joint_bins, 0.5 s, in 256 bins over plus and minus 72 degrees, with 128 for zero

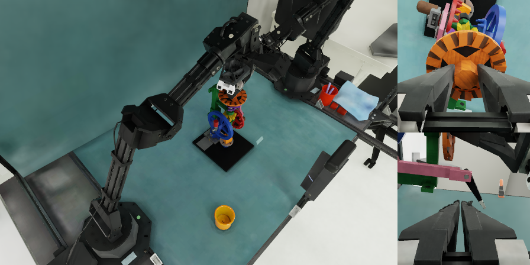R joints -18 -22 53 -31 -35 -70, 65 -69 293, 1 100 0, -11 0 99, 0. L joints -1 29 -52 1 115 73, -6 -1 289, 3 4 -100, -27 96 3, 22. Camera -332 450 824, 43 -42 -80, -69 -72 0

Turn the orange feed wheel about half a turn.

128 128 128 128 128 128 0 128 128 129 129 128 154 42
